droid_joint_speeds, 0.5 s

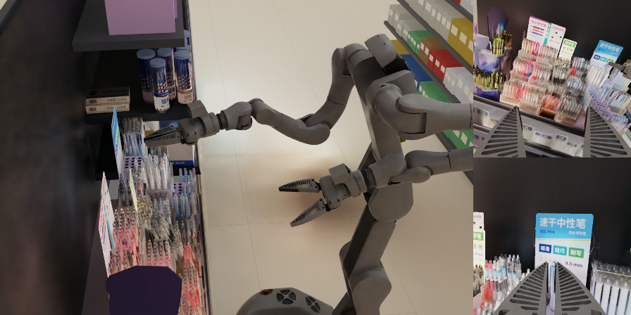R joints -58 0 -17 -117 2 -42 0, 727 -21 384, 95 29 -6, 29 -96 3, 12. L joints 166 17 -16 -168 -36 -3 14, 316 263 302, 95 1 -32, 11 -95 28, 119. Camera 621 1561 1385, -10 -82 -56, -99 12 0

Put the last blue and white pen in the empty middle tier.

[0.11, 0.04, 0.00, 0.17, 0.00, 0.05, 0.00, 0.89, 0.00, 0.00, 0.00, 0.00, 0.00, 0.00, 0.00, 0.01]
